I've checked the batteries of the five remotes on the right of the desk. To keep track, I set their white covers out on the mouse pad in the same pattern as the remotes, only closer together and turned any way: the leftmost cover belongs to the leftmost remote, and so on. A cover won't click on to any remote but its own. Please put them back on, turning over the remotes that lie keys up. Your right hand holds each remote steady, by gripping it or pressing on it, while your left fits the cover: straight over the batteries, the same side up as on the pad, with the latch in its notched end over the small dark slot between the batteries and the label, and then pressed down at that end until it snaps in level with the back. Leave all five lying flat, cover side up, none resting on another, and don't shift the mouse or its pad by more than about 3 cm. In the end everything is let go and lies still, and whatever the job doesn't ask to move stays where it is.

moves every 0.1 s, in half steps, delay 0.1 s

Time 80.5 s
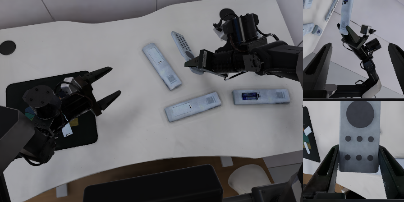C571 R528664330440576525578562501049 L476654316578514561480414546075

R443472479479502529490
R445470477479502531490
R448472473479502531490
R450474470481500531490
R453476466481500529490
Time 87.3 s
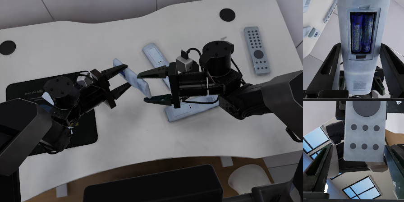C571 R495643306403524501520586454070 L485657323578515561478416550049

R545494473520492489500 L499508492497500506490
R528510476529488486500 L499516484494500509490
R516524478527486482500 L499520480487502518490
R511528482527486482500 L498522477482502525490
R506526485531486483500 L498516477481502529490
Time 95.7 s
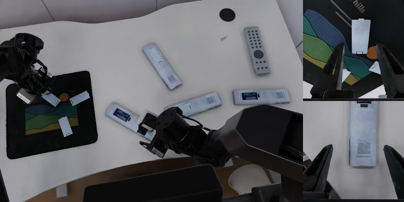C571 R497682288444576532550501587070 L416685317491599507557500582042

hold
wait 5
R502510502 L500510502
R503522507 L500518502
R505530509 L500524500
R505530505 L498526498
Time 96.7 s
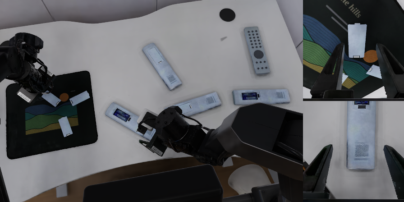C571 R497684290444576533550500586070 L416687319491599509557498582042

R504520501 L498518498
R502516498 L500514498
R500516498 L500514498
R503516496 L501514496
R503516496 L501514496
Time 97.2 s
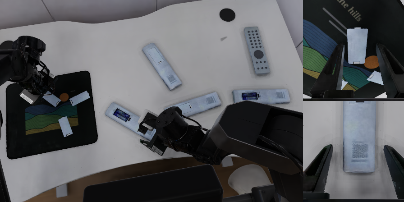C571 R497689290444576533550500586070 L416691319491599509557498582042

R502514498 L500514498
R502512498 L500510498
R502512498 L501512496
R500514498 L500512498
R501512496500500500466 L500510498
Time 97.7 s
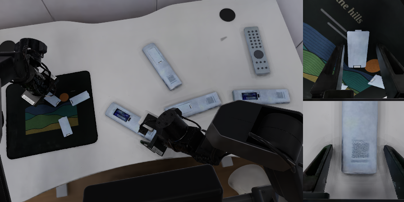C571 R497691290444576533550500586070 L416693319491599509557498582042

R501506496500500500466 L500506498
R500502498500500500479 L500504498498502500478
R500500498500500500487 L500504498498502500478
R500500498500500500487 L500504500500500500488
R500500498500500500487 L502504500500500500494
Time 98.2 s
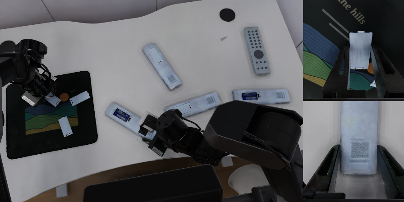C571 R497692290444576533550500586049 L416694318491599508558499582027

L502502502500500500494
L502502502500500500494
L500502500500500500504
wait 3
L500484500
L500466500
L509438495
L517414495498498498500
L544424493
L563446488502498498500
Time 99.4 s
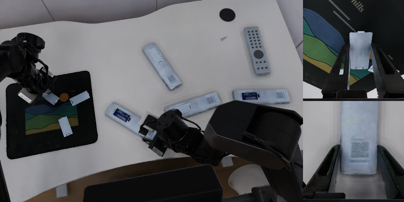C571 R497692290444576533551500586049 L418685317493600506556499583027

L553468486
L554480482498502498500
L562486478
L548488479
L552488482496502499500
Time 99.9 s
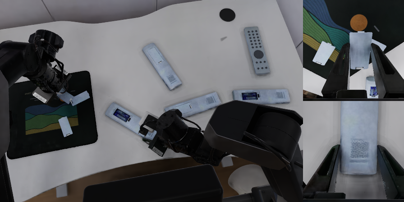C571 R497692290444576533551500586049 L432680315495600507555497583027

L558488481
L569488477496502497500
L571490477
L564490478498500498500
L562490478
